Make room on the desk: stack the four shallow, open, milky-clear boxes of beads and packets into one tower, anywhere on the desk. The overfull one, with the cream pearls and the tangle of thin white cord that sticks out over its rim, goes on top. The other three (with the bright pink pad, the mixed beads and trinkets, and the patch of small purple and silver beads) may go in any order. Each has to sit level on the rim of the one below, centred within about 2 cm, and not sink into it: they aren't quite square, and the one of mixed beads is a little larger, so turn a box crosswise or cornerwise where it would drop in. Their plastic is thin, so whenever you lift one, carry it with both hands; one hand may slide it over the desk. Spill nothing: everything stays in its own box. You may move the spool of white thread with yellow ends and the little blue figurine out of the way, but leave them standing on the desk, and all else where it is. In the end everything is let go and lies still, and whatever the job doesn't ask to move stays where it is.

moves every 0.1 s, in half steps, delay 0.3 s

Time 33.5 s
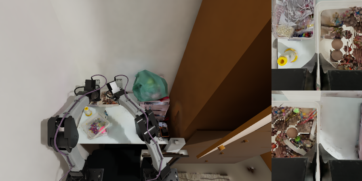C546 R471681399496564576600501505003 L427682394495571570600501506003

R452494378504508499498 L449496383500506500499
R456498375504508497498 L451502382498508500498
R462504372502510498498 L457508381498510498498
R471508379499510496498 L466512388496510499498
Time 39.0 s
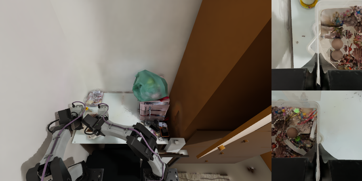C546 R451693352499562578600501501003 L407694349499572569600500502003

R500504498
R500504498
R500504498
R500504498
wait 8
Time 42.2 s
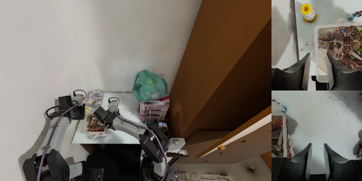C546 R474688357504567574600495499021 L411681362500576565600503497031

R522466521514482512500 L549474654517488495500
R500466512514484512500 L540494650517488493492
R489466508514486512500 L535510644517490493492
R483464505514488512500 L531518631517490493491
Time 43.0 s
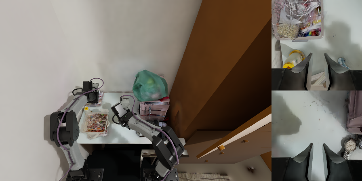C546 R486689362498567574600497506019 L421695400498577563600503499020

R489476506509496507500 L524504549519494493500
R492492503 L524486539517496493500
L527482528513496494500
R498502498 L526484522509496493500
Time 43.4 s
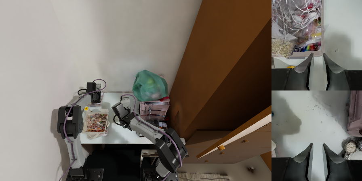C546 R485685362493563577600501508019 L421703408498576565600503500018

R500502498 L527486518507496493500
L525488516507496493500
L527486516507496493500
L523486515507496495500
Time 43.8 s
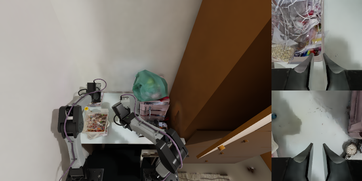C546 R485684362492562578600501509019 L421702409498574567600504500018

L514488512505498495500
L504490510
L497492507
L497492507
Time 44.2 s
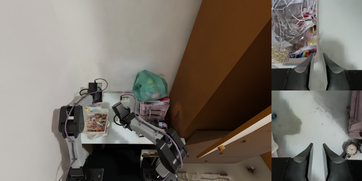C546 R485684362492562578600501509019 L425702410499573569600501501018

L497492505
L497492505
L497492505
L499492504
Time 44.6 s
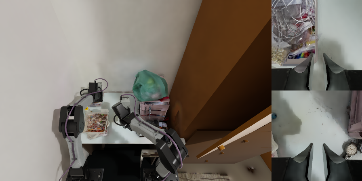C546 R485684362492562578600501509019 L425702411499572569600500501018

L500496502
hold
hold
hold
L496510499
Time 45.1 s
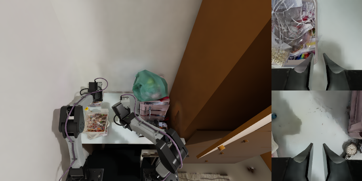C546 R485684362492562578600501509019 L425701411499572570600500501018

L494518499
L494530499
L491546497
L493556491
L492566487
L494558485494500501500
L492546487
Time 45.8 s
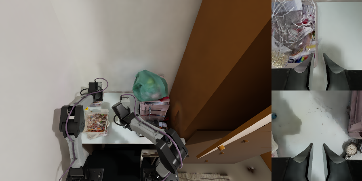C546 R485684362492562578600501509019 L425703413499570571600500501018

L492532487
L492526487
L494526485
L493526483494500501500
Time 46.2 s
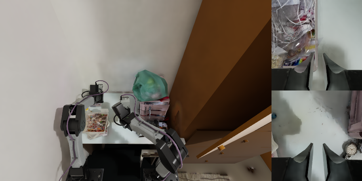C546 R485684362492563578600501509019 L425708413499570571600500501018

L493528481492500501500
L493528481492500501500
L493524483494500501500
L494516489
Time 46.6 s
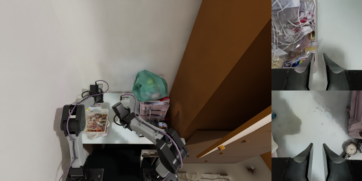C546 R485684362492563578600501509019 L425708413499570572600500501018

L495506497
hold
L498496502
L500496502
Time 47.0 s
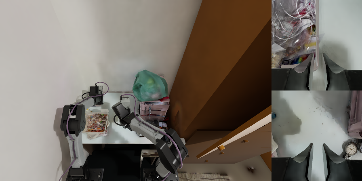C546 R485684362492563578600501509019 L424711411498572569600501502018

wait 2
L498498502500500500483
L498498500500500500483
L498498500500500500493
hold
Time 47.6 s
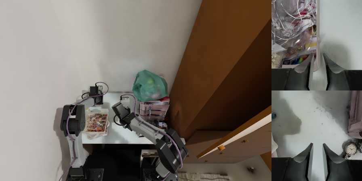C546 R485684362492563578600501509019 L424711411498572570600501501008

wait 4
L512502500
L528504498
L554504494
L578504492
L605504487
L621506485
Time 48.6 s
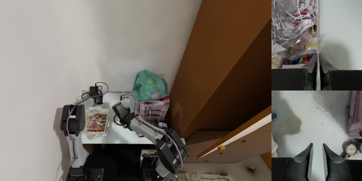C546 R485684362492563578600501509019 L424711411498572570600501502003

L622506479
L613506474
L600506468498492498498
L593506463496492501498
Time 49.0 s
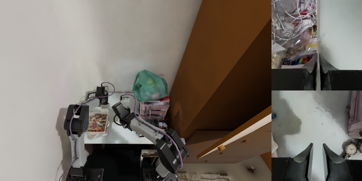C546 R485684362492563578600501509019 L440711411500571570600501498003

L581506461496492501498
L575506460496492501498
L559506462496492501498
L547506464494492501498
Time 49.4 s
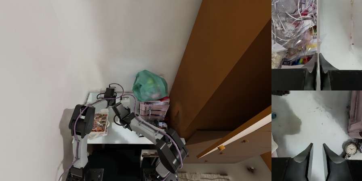C546 R485684362492563578600501509019 L455711408501570571600501498003

L530506469494494501498
L518506473494494501498
L512506476494496501518
L514506475494496501518
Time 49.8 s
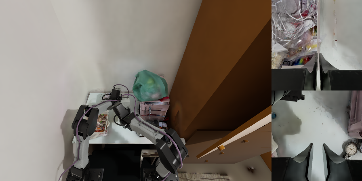C546 R485684362492563578600501509019 L462711406500570571600501499003

L514506475494496501514
L514506475494496501500
L511486482
L503464491
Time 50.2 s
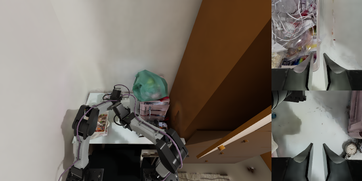C546 R485684362492563578600501509019 L463711405500570571600501500020

L499434496
L502404502
L490388514
L479384524510498496500
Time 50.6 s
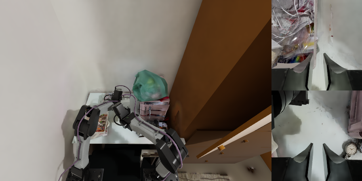C546 R485684362492563578600501509019 L464712403498573568600502501020

R495502509500502500500 L441404538516500497500
R491504518 L407424551520500497500
R478506540500504500500 L374436571524502498500
R465508560500506500500 L364436584530504497500
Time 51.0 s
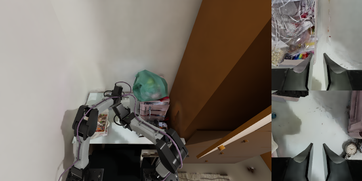C546 R485684362492563578600501509019 L463702405498573568600502501020

R453506588500510502500 L382438586534508497500
R452506605502512502500 L402440584534512499500
R451510615502512502500 L435464575530514499500
R454518619500512502500 L456486568526516498500
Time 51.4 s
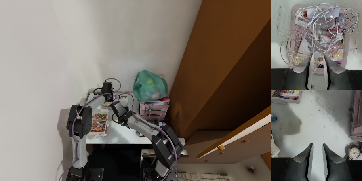C546 R480686369494564577600500508019 L439700413493569572600502508020

R462522615500510500500 L482508551520514499500
R465526613500508500500 L496520539516512499500
R473528595 L503506530514510500500
R475530583 L502500524512508498500
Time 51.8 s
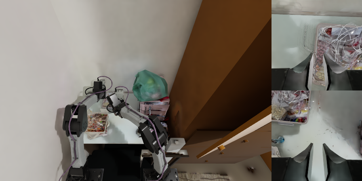C546 R472688387497562578600501503019 L429700420495564577600501506020

R483540559 L501500518508508499500
R487550547 L501502516506508499500
R494560527495498495500 L500502514506508499500
R495562519 L498502514506506499500
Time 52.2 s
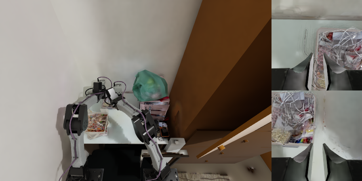C546 R467691401498561579600503500019 L430700422496561579600501505020

R494544515 L498500512506504499500
R495526517 L495498509
R494522515 L497496505
R496522513
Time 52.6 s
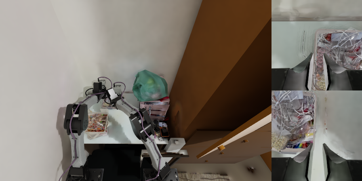C546 R467697403500564577600501500019 L430701423498560580600501502020

R496524513
R498524512
R498522511
R499514508
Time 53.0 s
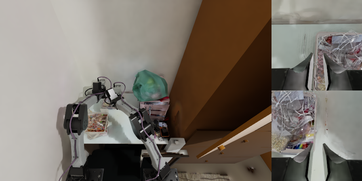C546 R467697403499563578600501500019 L430700424499558581600500502020

R499504504
R499494504
R498492502
R498494502
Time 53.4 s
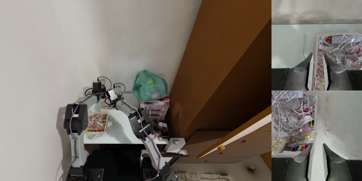C546 R467701404499564577600500501019 L430701424499558581600500502020

R500494500
R500494500
R500494500
R500494500
R500494500
R500494500
R500496500
R500496500
R500496500
R500496500
R500496500
R500496500
R500496500
R494496501500506502500 L496502503500506500500
R490496502500512502500 L493504505500510500500
R486498500500512500500 L491512507500510500500
R489514496498510498500 L491520509500508500500
R498538486493508493500 L497532509500506500500
